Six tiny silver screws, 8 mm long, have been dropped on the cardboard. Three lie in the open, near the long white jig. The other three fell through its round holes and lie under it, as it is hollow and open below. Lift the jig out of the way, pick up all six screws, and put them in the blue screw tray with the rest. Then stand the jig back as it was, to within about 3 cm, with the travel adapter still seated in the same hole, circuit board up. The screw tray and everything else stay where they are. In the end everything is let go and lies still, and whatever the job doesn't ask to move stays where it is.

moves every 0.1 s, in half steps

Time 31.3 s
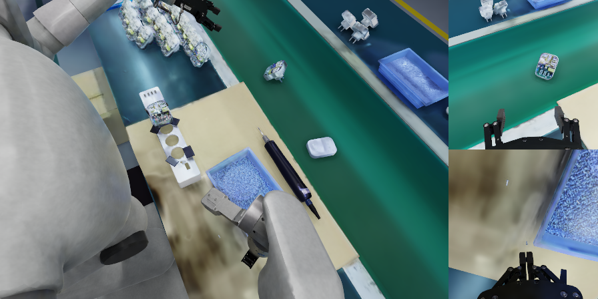C562 R518663269500600500563500578002e525563197 L494629430582557508508503400071e382607373

R513496567500526500499
R510496561500520500499
R508506560500520500499
R512514566500524500499
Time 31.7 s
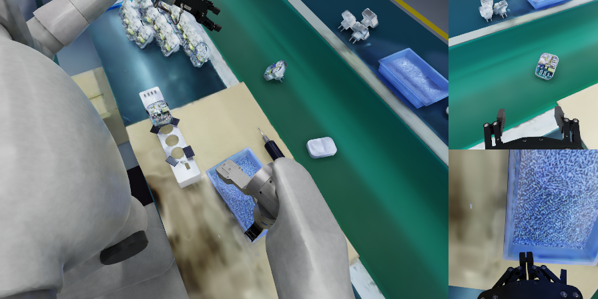C562 R521663282500600500576500565002e529567208 L494629430582557508508503400071e382607373

R508516560500522500499
R500528536500510500499
R497540519
R496530507
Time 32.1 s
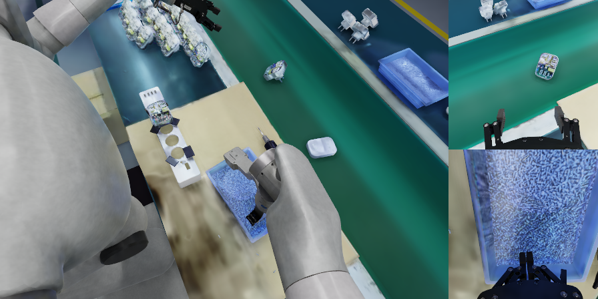C562 R522668289500600500580500559002e530572215 L494629430582557508508503400071e382607373

R495512502499500502518
R496504500500500500518
R497472501500498500514
R497442501
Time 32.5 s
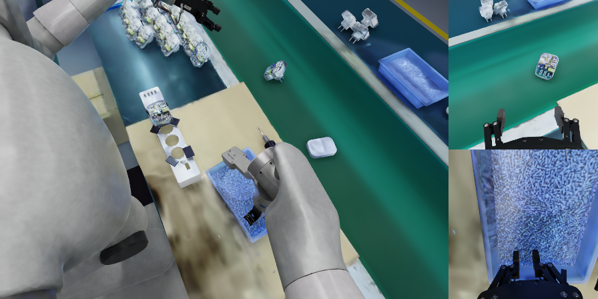C562 R521665288499600499580501560019e530572215 L494629430582557508508503400071e382607373

R505456503
R508484502
hold
hold
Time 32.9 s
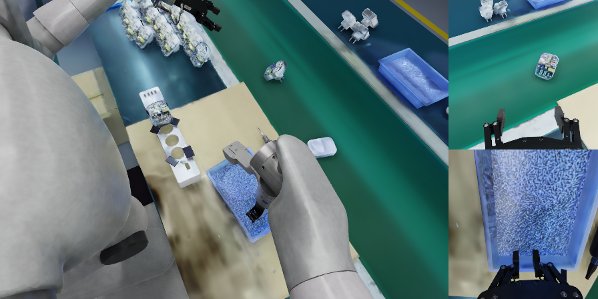C562 R522661289500600500580500560019e530568213 L494629430582557508508503400071e382607373

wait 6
R496492471
R495484444
R497480429
R500486455
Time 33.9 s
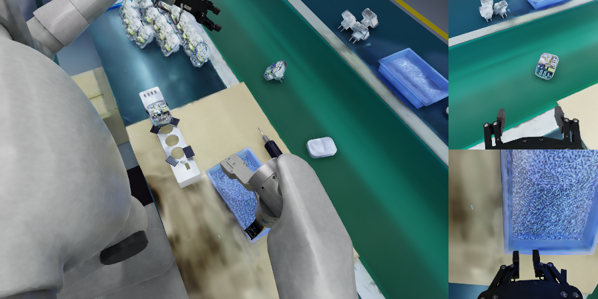C562 R521658279500600500580500560019e528566204 L494629430582557508508503400071e382607373

R500504455
R497520443
R493526429
R494516454
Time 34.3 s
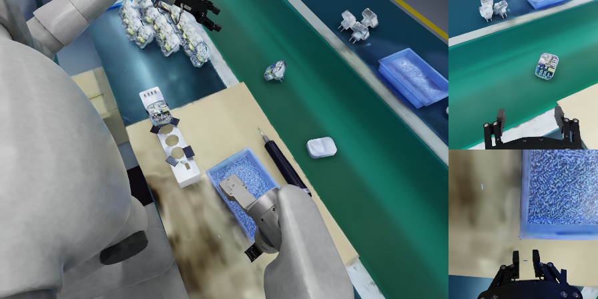C562 R520661268500600500580500560019e524565195 L494629430582557508508503400071e382607373

R496528482
R499542497
R495546497
R494538499
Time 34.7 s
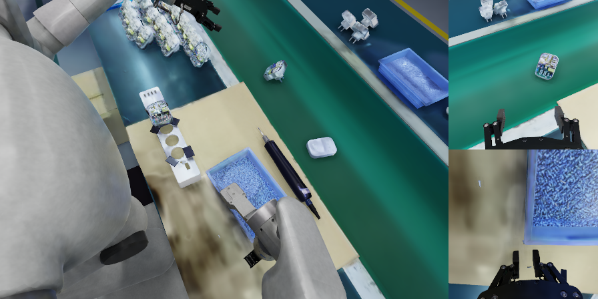C562 R520669267501600500580500560019e523567195 L494629430582557508508503400071e382607373

R496530500
R496524498
R496520500
R496518500
